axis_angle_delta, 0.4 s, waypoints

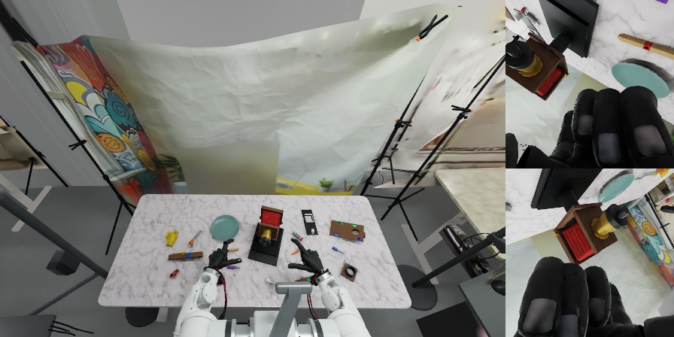R 358 -141 229, 24 95 -19, -97 21 -14, 91, tips -31 -94 215, -10 -210 213, 12 -122 113, 25 -126 115, 25 -115 98. L 382 151 178, 24 -89 -39, 93 33 -18, 93, tips -59 107 197, -54 228 196, -9 130 109, -4 127 98, 8 126 85. Camera -88 66 1320, 69 -1 -73, -1 -100 1

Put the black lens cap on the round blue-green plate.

left position: 0.1 -1.3 0.2; rotation: 0.43 -0.83 -0.35 12.3; gripper: 8.2; thumb: 0.7 0.5 0.2; index: 1.0 -0.7 0.3
